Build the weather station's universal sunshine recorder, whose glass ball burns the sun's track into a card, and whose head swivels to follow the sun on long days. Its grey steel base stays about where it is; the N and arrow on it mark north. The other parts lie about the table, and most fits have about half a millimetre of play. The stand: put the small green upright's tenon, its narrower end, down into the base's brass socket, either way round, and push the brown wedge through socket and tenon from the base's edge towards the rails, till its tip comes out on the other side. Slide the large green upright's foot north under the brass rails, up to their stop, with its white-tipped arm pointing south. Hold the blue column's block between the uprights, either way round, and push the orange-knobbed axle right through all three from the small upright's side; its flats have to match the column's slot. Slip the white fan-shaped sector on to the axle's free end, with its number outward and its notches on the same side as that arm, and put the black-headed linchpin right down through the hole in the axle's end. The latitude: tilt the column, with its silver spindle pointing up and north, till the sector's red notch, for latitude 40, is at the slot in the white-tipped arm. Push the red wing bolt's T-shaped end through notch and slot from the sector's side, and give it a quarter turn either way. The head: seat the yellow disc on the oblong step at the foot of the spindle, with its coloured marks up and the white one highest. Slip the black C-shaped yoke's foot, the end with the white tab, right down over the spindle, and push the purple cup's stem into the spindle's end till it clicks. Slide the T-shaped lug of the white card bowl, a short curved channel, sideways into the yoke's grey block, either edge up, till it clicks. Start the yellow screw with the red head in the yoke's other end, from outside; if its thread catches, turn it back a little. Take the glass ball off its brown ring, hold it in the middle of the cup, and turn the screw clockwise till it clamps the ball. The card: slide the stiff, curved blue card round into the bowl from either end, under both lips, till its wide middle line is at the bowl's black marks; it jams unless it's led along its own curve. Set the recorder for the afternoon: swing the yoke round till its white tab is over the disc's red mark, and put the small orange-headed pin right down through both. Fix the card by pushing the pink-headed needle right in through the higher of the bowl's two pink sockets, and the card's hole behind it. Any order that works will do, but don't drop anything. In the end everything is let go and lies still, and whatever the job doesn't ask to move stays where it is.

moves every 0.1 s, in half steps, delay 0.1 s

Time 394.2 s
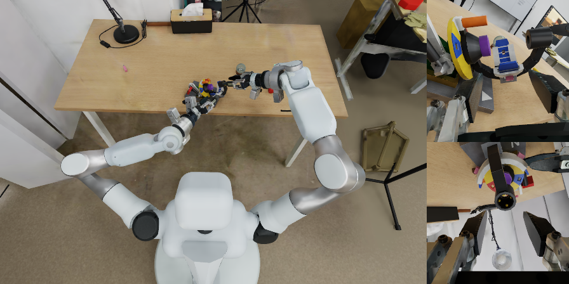C561 R516684423423547543444482419045e591651303 L502703418555514582573444461055e374706331

R537450557507502485522 L490488480510510520500
R542446564509504484515 L486486481510510520500
R545456568510504482500 L485486483512510519500
R548468573510502482500 L485486483512510519500
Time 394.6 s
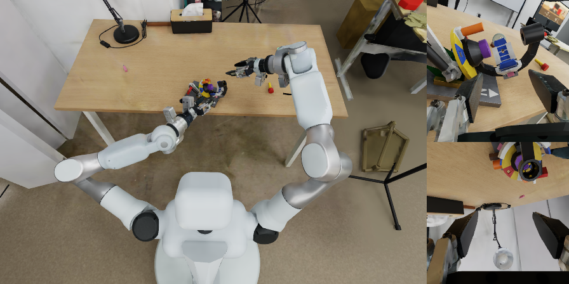C561 R521676432427553543444491418067e582649311 L498702415558516580577457453055e370706326

R548474575510502482500e449514569 L485490483510510520500
R548492575510502480500e456518567 L485486483510510520505
R548510573511504478500 L483486484512510521505
R547520571510504482500 L485486485512510519500
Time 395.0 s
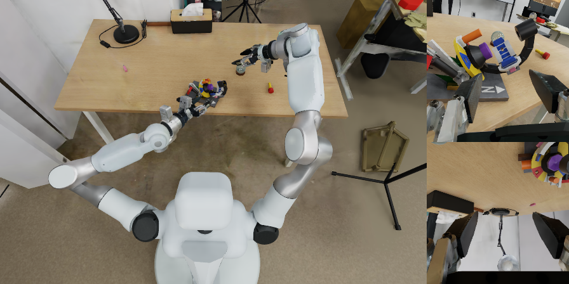C561 R528674445435561545444502417067e574652324 L495700412561520577579473445058e367705320

R541530561509502484500 L485488485511510518500
R537540557508500483500 L485488485511510518500
R536546552508500483500 L484484487512510519500
R533548550507502485500 L486486487509508516500
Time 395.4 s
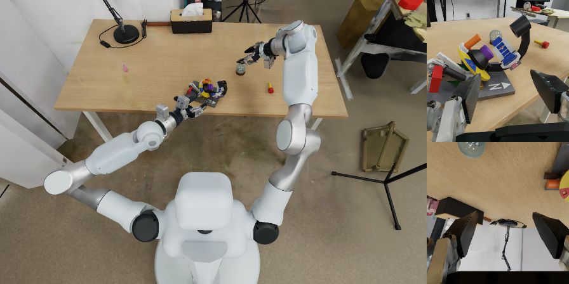C561 R534682455441566547446511417067e570658334 L491699410563523574577489438059e365705316

R532550545507502487500 L488488487507506514500e494484478
R530554543507502487500 L490488488509506514500e495482476
R529558539507502487500e515520515 L494492491506504509500
R525554529504502491500e518518512 L499494494
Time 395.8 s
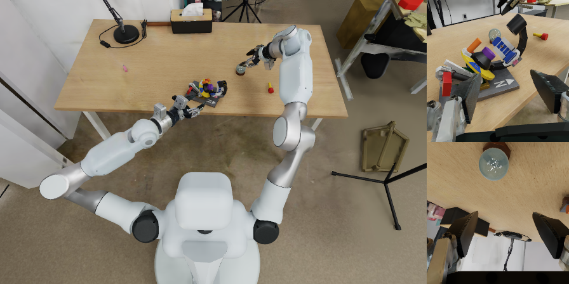C561 R538694463448569549447519417067e570663339 L489697408564525573575500434059e364704312

R516544524503500495500 L503498495
R518534522503500495500 L503498495
R515518515 L503498495
R514514511 L503500495e500486490
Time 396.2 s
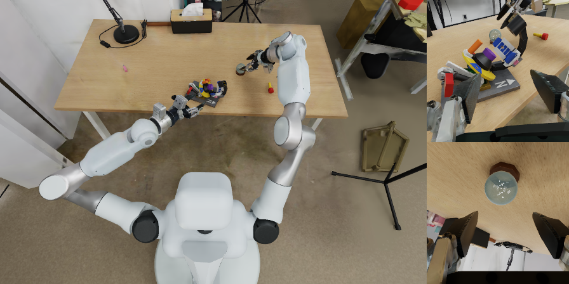C561 R540704467450571549449521417067e572665341 L489697408564525573575501434059e363703311

R514512509505502497500 L503500496e500484490
R513514507
R511510506
R513508509
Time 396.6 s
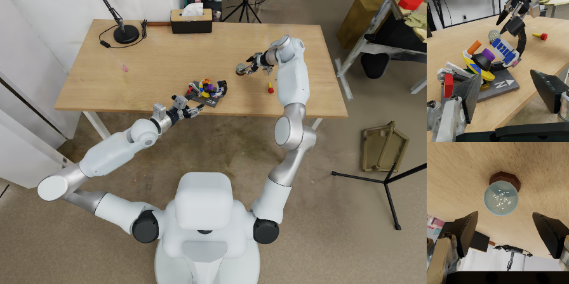C561 R540707467450571549449522417067e572665341 L489696408564525573575501434059e363702310

R511506508e519504496
R511506508e519504496
R509508506 Le500484490
R511504506 Le500484490
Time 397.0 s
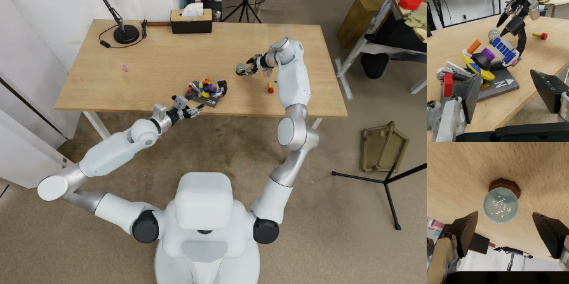C561 R541710468451571549449523417067e575666341 L489697408564525573575501434059e363701310

R511496506
R511492508
R511492508
R511490508
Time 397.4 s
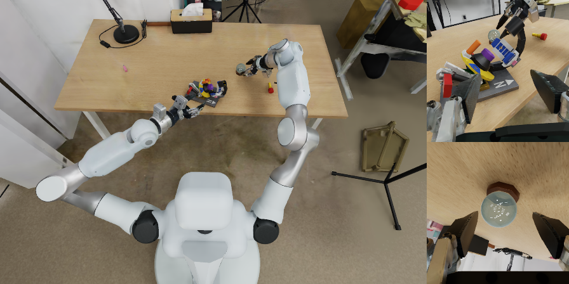C561 R540711467450572549450522417067e575666341 L489697408564525573575501434059e364700309

R511492508
R509494506
R507498504
R505498503
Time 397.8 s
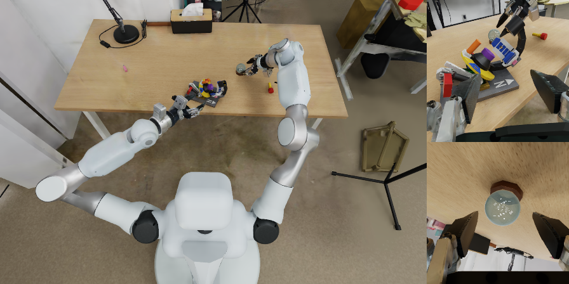C561 R541711468451571550449523417067e575666341 L489697408564525573575501434059e364700309

hold
hold
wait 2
R495510505
R490516510500502500500
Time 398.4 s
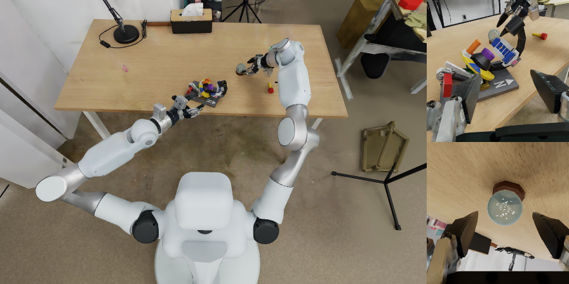C561 R542710469451571551449524417067e575667341 L489697408564525573575501434059e364700309

R487518512
R484514509
R488510508
R488506508
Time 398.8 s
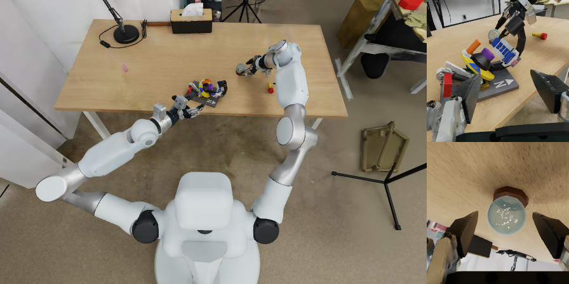C561 R541714471452571551448524418067e574668342 L489697408564525573575501434059e364700309

R488506508
R486508507
R489506506
R491502504500500500470
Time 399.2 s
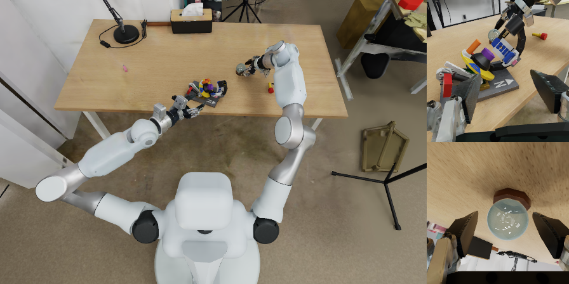C561 R540716472452571551448524418067e574669344 L489697408564525573575501434059e364700309

R493498503500500500470
R494498501500500500479e506502499
R494498499500500500488e509500498
R494498499502500502488
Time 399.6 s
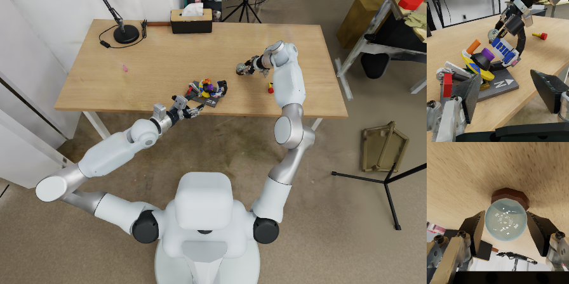C561 R539716473453572551448524418050e573669344 L489697408564525573575501434059e364700309

R496498499502500500488
hold
hold
hold
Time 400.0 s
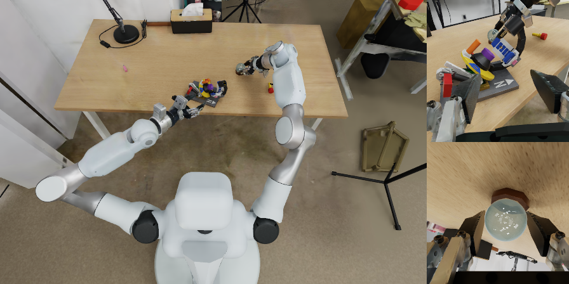C561 R539716473452571552448524418050e574669344 L489697408564525573575501434059e364700309

hold
hold
L503492505510496502500
L504484509519490506500
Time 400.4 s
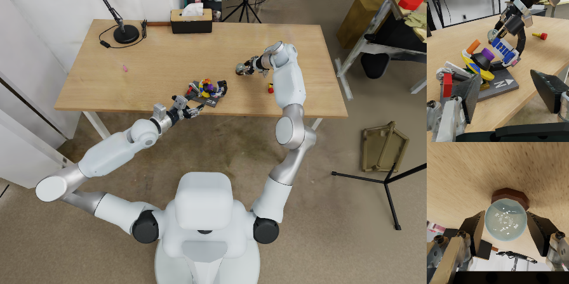C561 R539716473452571552448524418050e574669344 L489696408564524573575502434059e364699310

L509482508528486512500
L511478508532486513500
L513480507534488513500
L510480510534486513500
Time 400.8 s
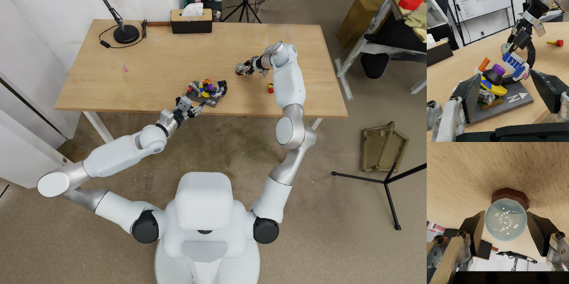C561 R538716472452571552448524418050e574669344 L490691411554511583581520444059e366696313

L512484511532486513500e523472525
L512484511534488515500e525472528
L510480510534490515500
L510482510534490515500
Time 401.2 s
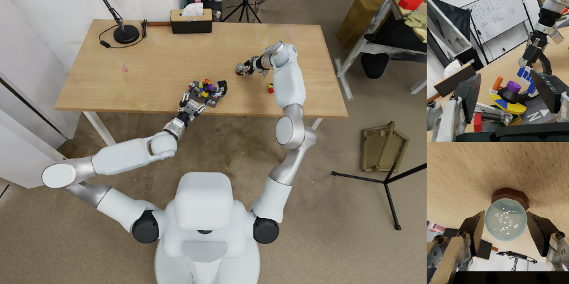C561 R538716473452571552448524418050e574669343 L492686413546496588582539458059e370692318

Re507508504 L510486512533490517500
Re509508504 L510488512533490517500
L507484516533490517500
L507486518531492517500
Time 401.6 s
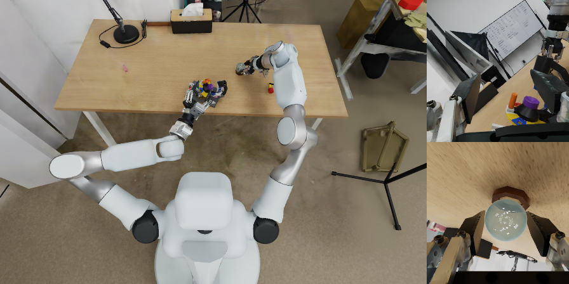C561 R539715472452571552448524418050e576670343 L494680415542476588578559479059e376688324

L504484519531492517500
L504486519533492519500
L504484519532494521500
L502486521531494520500
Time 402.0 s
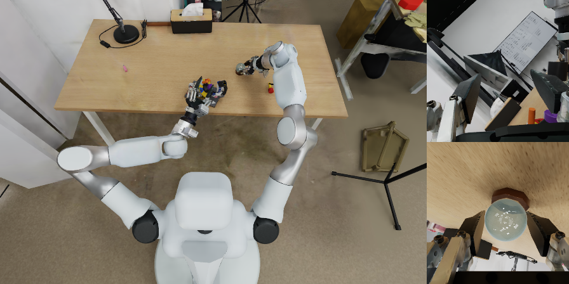C561 R539716473452571552448524418050e576670344 L497676417543460581570572498059e380686329

L502484519532494521500
L505484517532494523500
R498474498502500502490 L502484519530496522500
R497446495504500503490 L502482519532496525500
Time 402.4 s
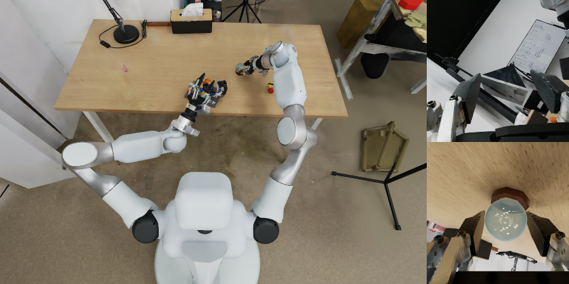C561 R538716472452571552448524418050e576669343 L499673419548449572557580518059e383684331

R487428483517498508490 L502484521532496525500
R475428472530496512490 L504484519529498526500
R468442455531494517490e583468413 L502482519529498526500
R461454449531494517490 L503480517529496526500
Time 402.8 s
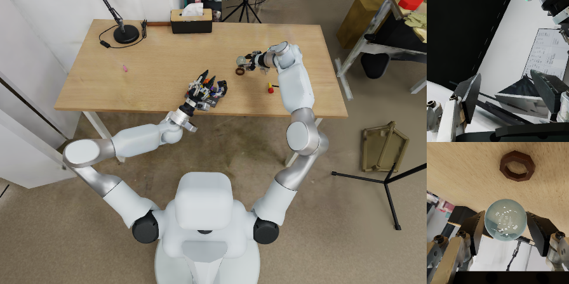C561 R537702470448559562446533423050e583664334 L501670421558445560542583537059e385681331

R457450448533492517490 L502484519529498528500
R457450448532492515490 L503482517527498530500
R461448451534494515490 L500482520527498530500
R461446451534494515490 L505482515527500530500
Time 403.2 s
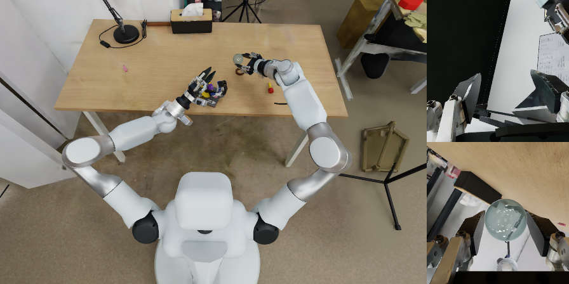C561 R531690462441536572444546431050e597663320 L503668423570448549524581553059e387677329

R463448452533492517490 L502484519524498531500
R464446454533494517490 L503482517524498531500
R466448454534494515490 L503480517526498532500
R463446452534494515490 L502484519524496533500
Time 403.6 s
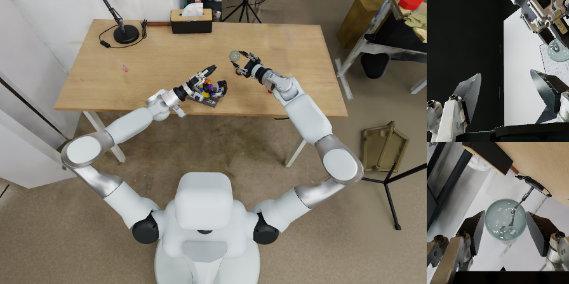C561 R526680455437512576440554441050e605665313 L505666425580456541508575565059e390672327

R466446454534494515490 L503484517522496533500
R466448454534494515490 L503482515522498533500
R477470471518496510490 L500488512512498519500
R482480476513496507490 L497486514512496519500
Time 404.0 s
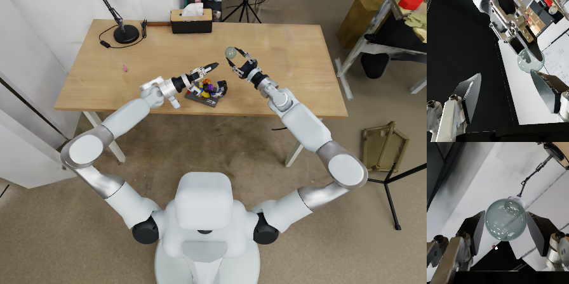C561 R520667447434486574435561454050e610669310 L507664428589471535491564576059e394666325

R484468476520498510490 L504496511514498529500
R486478481515498507490 L500486508512498521500
R489500492 L500484512514496521500
Re513518505 L503496513516496532500
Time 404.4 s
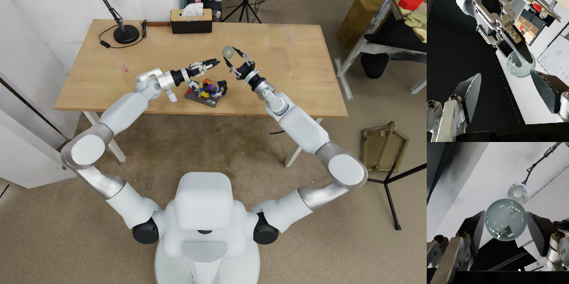C561 R517663443434475571433562460050e610670310 L508663429592484535479554581059e399661323

Re515522505 L505482513518494534500
L503480515517494536500
L505488515517494536500e533474488
L503484517517492536500e533476488
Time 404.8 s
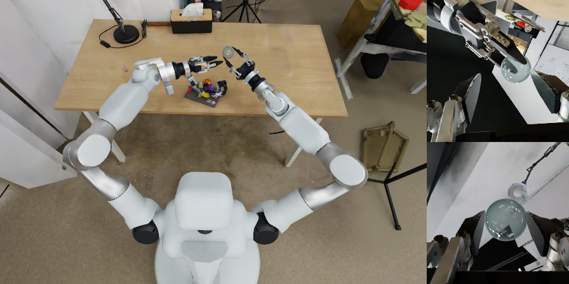C561 R517663443434475571433562460050e612672311 L509663431593501536466540585059e405656320

L503486515515492536500
Re511516504 L506482511516492534500
Re513518505 L502488511510494520500
L502490511510494522500
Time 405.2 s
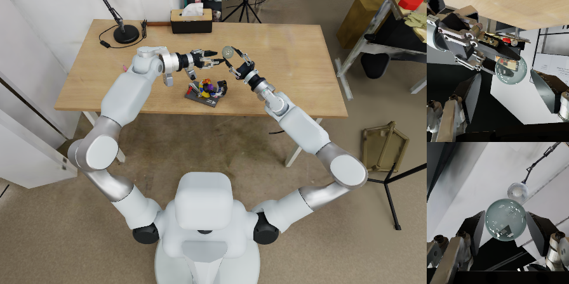C561 R517663443434475571433562460050e613673311 L511661434588522542453519586059e413650317

L501498515510492533500
L505486505508494520500
L501484506509496514500e511494494
L498498512508494520500e516494499
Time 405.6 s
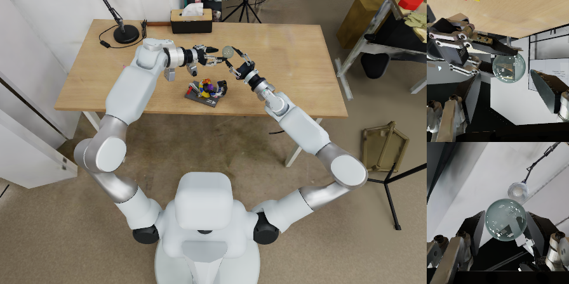C561 R517663443434474571433562460050e613674312 L511661436581534548448506585059e420646315

L505492505505496513500
L504492499
L498496502
hold
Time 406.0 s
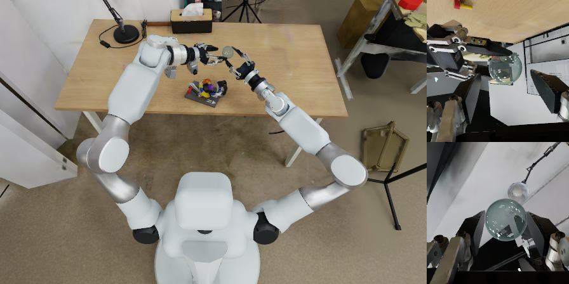C561 R517663443434474571433562460050e613674312 L512660437577539550445499584059e422646315

hold
L508500510496504499500
L517502516495506497500
L515504515496504497500
L514504509
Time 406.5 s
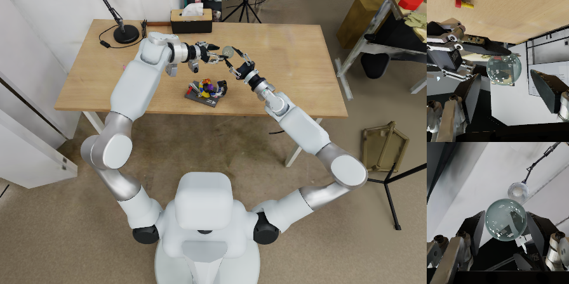C561 R517663443434474571433562460050e613674312 L513661439579539548447502585059e424647318

L515502507
L517508508e496510518
L514508509e494510517
L513506507
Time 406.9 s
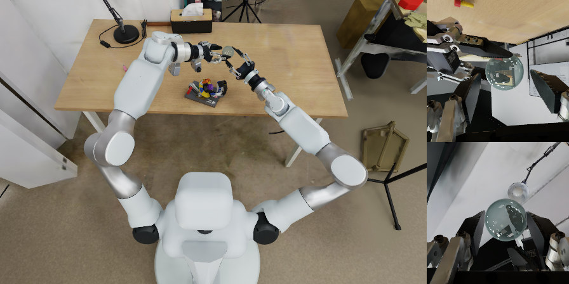C561 R517663443434474571433562460050e613674312 L516662440579539548448502585059e424648321

L513504507
L513504505
L509502504500500500477
L504500503500500500477
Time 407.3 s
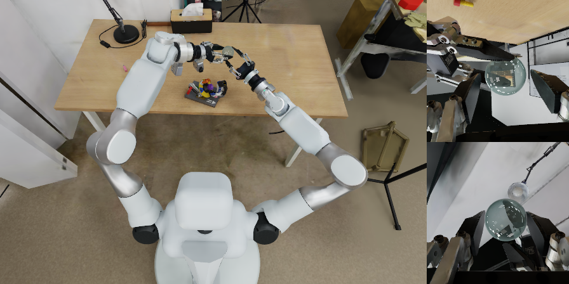C561 R517663443434474571433562460050e613674312 L518663441579539547448502585057e425649323

L502500500500500500484
L500500502500500500488
L500500502500500500488e493504507
L500500502500500500488
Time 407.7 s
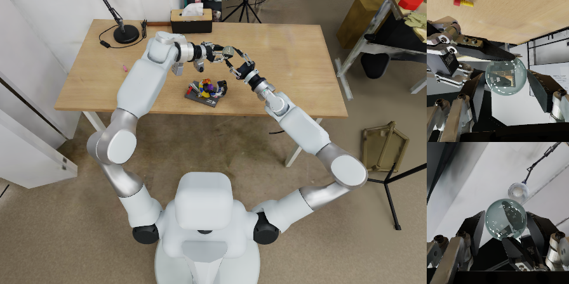C561 R517663443434474571433562460050e613674312 L518663441579539547448502585050e425649323

hold
hold
hold
hold
R500500500500500500514
